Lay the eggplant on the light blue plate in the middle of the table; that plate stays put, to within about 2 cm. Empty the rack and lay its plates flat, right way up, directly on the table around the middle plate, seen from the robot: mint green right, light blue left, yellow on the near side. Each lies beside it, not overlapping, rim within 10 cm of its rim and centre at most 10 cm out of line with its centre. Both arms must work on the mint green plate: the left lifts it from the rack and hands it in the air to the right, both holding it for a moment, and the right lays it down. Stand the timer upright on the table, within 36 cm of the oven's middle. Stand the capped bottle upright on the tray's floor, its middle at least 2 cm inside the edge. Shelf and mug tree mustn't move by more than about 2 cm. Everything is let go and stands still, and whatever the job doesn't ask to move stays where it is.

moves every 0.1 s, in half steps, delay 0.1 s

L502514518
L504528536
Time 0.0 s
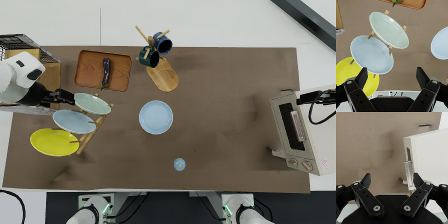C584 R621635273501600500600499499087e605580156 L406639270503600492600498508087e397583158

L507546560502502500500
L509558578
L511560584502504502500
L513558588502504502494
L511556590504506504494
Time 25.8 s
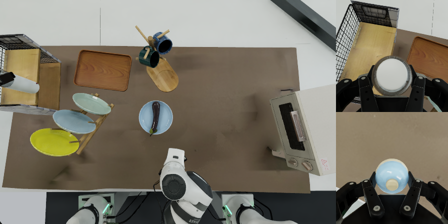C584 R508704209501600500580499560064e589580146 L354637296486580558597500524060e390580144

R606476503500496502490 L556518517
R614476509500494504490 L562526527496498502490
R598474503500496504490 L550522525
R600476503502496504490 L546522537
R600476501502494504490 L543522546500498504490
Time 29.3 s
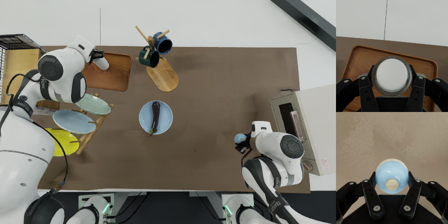C584 R595710236501600499572500569064e605578139 L409681341493582557599501511060e405602191

R516514488502494502490 L490512502
R514516488 L490514502
R514514486 L490514500
R512510484 L488508500
R512504484 L488502498
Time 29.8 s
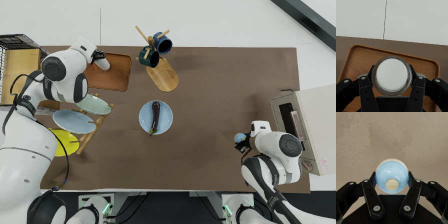C584 R596713237501600500571500570064e605578141 L409684342493582557599501510060e405603192

R510500484 L488496498
R510496484 L488494498
R508496484 L488494498
R508496484 L488494498
R506494486 L488494496
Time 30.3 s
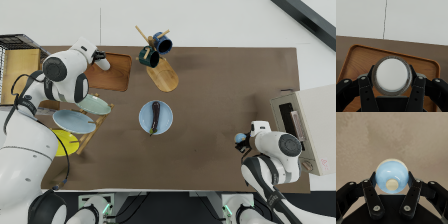C584 R597714237501600499571500571064e605578142 L409684342492582557599501511060e405603192

R502492488 L492496496
R496488490 L496496496
R494488492 L500496494
R494490494 L502496494
R496492496 L502496494
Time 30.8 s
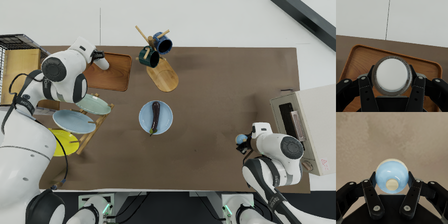C584 R598714235501600500570499572064e605578140 L408684342492581558599501513060e404603192

R498498498 L500496494
L500496494
L498498494
L498502494
L498502494
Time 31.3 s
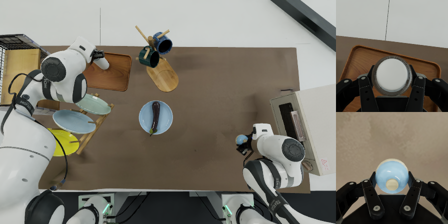C584 R598713235500600501570499572064e605578138 L408683342492581558599501513060e404603192

L498502494
L500502496
hold
hold
hold
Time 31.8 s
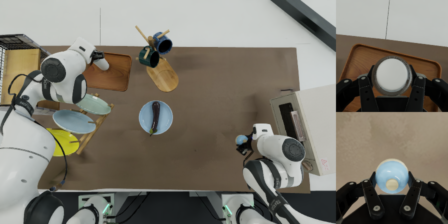C584 R598713235500600501570500571064e605578139 L408684341492582557599501513060e404603191

hold
R500508502 L500504500
R500514502 L500510500
R500520500 L500514500
R500526500 L500518502
R498522502 L500514504
R498518504 L500508506
R498512504502500500523 L500506508504502500527
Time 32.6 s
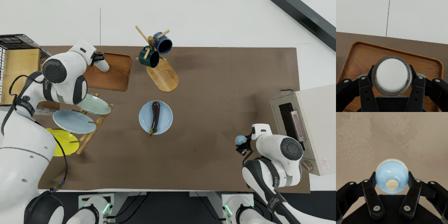C584 R598715234500600499570501571064e605578140 L408685340492582556599501513060e404603191

R498510506502500500523 L500504510504502500527
R498508506502500500523 L500504508504502500527
R498508504502500500516 L500504508502502500522
R498482502 L502488492502502500510
R498454500 L502470478
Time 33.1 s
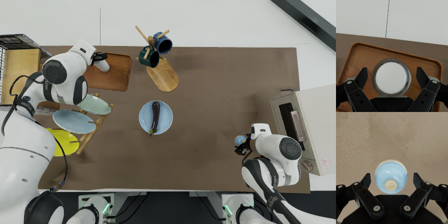C584 R598716235500600500570500571087e605578140 L408685341492581558599500513087e404602190

R490410498502498500500 L505434454
R480368496504496500500 L509404428
R456366492510490498495 L509400414494496500500
R436382487514486498495 L509412404488490500500
R422410479516482498495 L507428404484484500500
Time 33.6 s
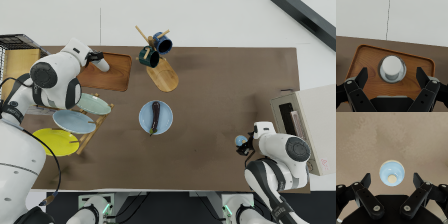C584 R593701236500600503566497575082e606579132 L408670333492581558599501513087e403595182

R438442479512488498500 L505456428488486500500
R436454475512488498500 L501474438484482500489
R434458475512488496500 L497488442482478500489
R422454475514486496500 L495488442478474500490
R438458477514490498500 L498488456484480500500
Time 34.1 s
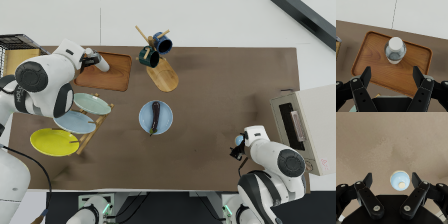C584 R578693235501599511556490582082e607580123 L408664321486586549597503523076e402589173

R438456479516490498491 L500482458484480502493
R436454481518488498491 L498480458484476502493
R426450481520486498492 L497478452480474502493
R442458481516490498500 L502480464484478502500
R442456481516488496495 L502478464484478502494
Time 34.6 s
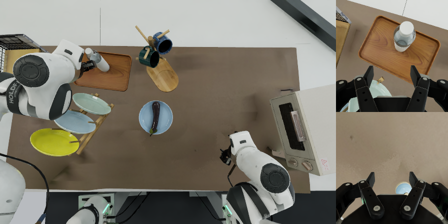C584 R564687234500598519546483587073e607581119 L407662313480591537593506535069e403588170

R438452485518488496495 L500480462484476502494
R428448487520486496500 L500480456480474502494
R444452491518490496500 L502482466484480502500
R442450493518488496500 L502482464484478502493
R440446495520486496500 L504484460484476502493
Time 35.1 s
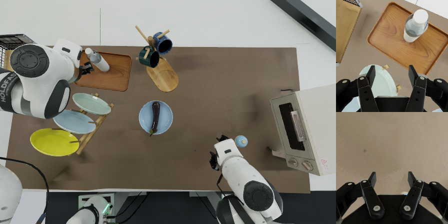C584 R552683232499597525537477590068e608581117 L406661306476594526589511545063e403588170

R428442495522484494500 L503484454480474502493
R444450495518490496500 L506486466484480502500
R442450495520490496491 L508486466484480502493
R438450499520488496491 L508490464484478500493
R426446499522486494492 L508492458480474500493
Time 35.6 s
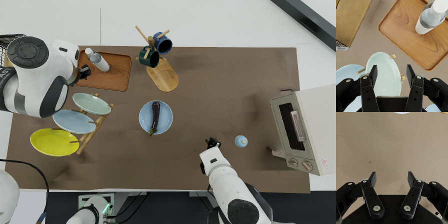C584 R538677230497594534527468591063e607582116 L405659298472595513582517555053e404588170

R440454499518490496500 L512494470484478500500
R434456499518490496495 L514494470484478498493
R430456503518488496495 L518498470482476498493
R418454503520484496500 L518502464478474498494
R432464505514488496500 L522504478482480496500
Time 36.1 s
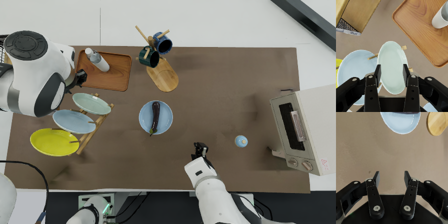C584 R526671228494590543516458590054e606582115 L403657289469595499573524564043e404588170

R428464505514488496500 L522506480482480496495
R422462507516488496500 L522510478480476496495
R410458507518486498500 L520510470478474496495
R426466507516490498500 L522508480482478496500
R426464507516488498491 L522514486484480496500
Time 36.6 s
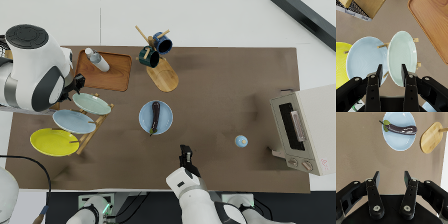C584 R510665227490586550503450587054e602581118 L401658281470594483562533571037e405590174

R422462509518488498491 L522520488484478496500
R414456511518486498492 L520526486482476496500
R430462513516490498500 L520524492484482494500
R428460515516490498500 L518524498486484494500
R424458517518488498500 L518524500486484494500
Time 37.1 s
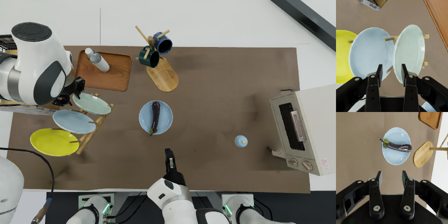C584 R496661225485582555493444582045e599580122 L401661278471592473554539575037e406592177

R414454517520486498500 L518526500486484494500
R432462517516490500500 L518520504488486494500
R432464519516492500492 L520514508492490494500
R436464521516492500492 L522508508494494494500
R438464521516492500492 L524504508496496494500
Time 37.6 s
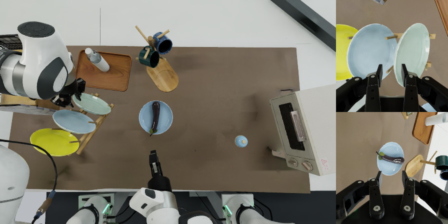C584 R483656224480578560483437576037e595580127 L400664277473590467550542576037e406594181

R442466521514492500500 L524502506496496494500
R452468523514494500500 L524502506496496494500
R462476526512496502500 L518502508
R472484530512498502500 L512502508
R478488532512498502500 L506502506
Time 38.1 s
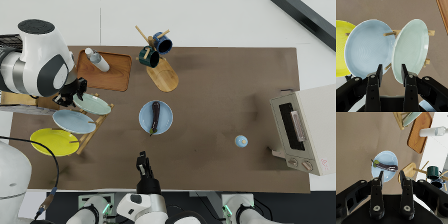C584 R474654224477575562476434571036e591579131 L402665277476591465549542576037e407595182

R480490532512500502500 L504500502
R480490530510500502500
R480488530510500502500 L500496496
R482486528510500504500 L500498496
R486484526510502504500 L498498496
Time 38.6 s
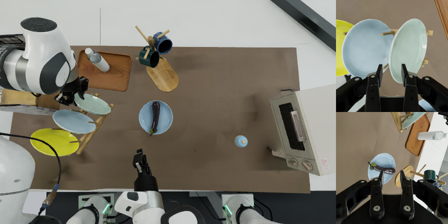C584 R472656226475573563473432568036e590579134 L403665278476590465549543576037e407597184

R490482524508502504500 L498500496
R494480520508504504500 L498500496
R496480520506504504500
R496480520506504502500
R496480520506504502500
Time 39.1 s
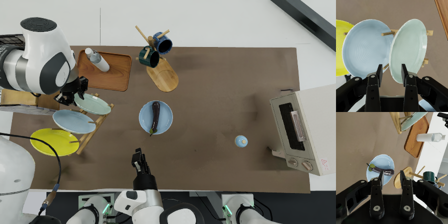C584 R471656227474573564473431568036e589579135 L403665278476590465549543576037e407597184

R498484518506504502500
R500490512
R502496506
hold
hold
